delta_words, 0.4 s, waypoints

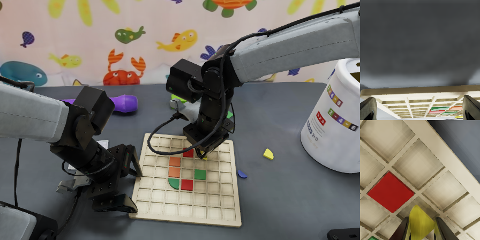R 89 499 402, -2 100 4, 75 -2 66, 22. L -64 500 291, 53 85 2, 2 -4 100, 80. Camera 521, 5 70 71, 100 -6 0

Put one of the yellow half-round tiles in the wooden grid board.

R away 1 tipleft 1 close 5 L left 17 down 20 near 15 tipnear 1 cw 1 tipleft 6 open 1
